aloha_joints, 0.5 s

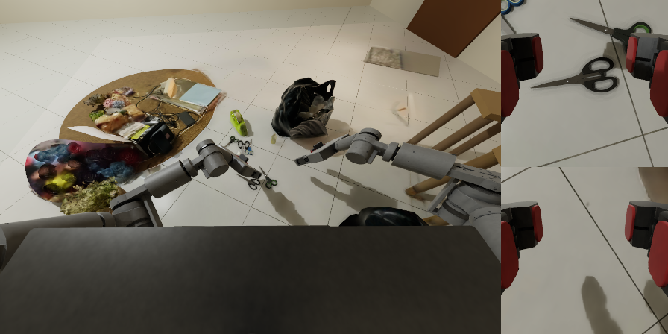R joints 153 -59 2 75 53 -49 -157, 713 -333 153, 45 14 -88, 50 -86 11, 106. L joints -116 -105 148 -70 -6 68 -18, 631 -2 151, 35 -33 -88, -71 -70 -2, 106. Torso joints 31. Base. Camera 139 2 955, 53 0 -85, -1 -100 0
[-2.019, -1.824, 2.582, -1.224, -0.101, 1.190, -0.310, 1.00, 2.663, -1.032, 0.036, 1.301, 0.924, -0.849, -2.739, 1.00, 0.031, 0.000, 0.000, 0.000]

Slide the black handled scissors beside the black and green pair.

[-2.050, -1.841, 2.584, -1.262, -0.114, 1.257, -0.322, 1.00, 2.663, -1.032, 0.035, 1.301, 0.924, -0.849, -2.739, 1.00, 0.031, 0.000, 0.000, 0.000]
